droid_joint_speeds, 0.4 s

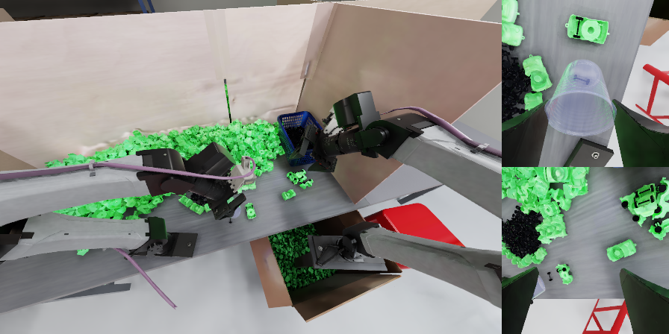R joints 20 64 56 -45 -11 40, 239 -163 192, 49 39 -78, -14 -85 -51, 87. L joints -60 66 48 -44 6 -1, 107 88 120, 15 -45 -88, -88 -46 9, 67. Camera -75 -1 569, 61 3 -79, 3 -100 -2

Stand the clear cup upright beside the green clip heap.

[0.05, 0.02, 0.07, -0.10, 0.16, -0.18, 0.00, -0.14, -0.05, 0.04, -0.50, -0.14, 0.02, 0.25]
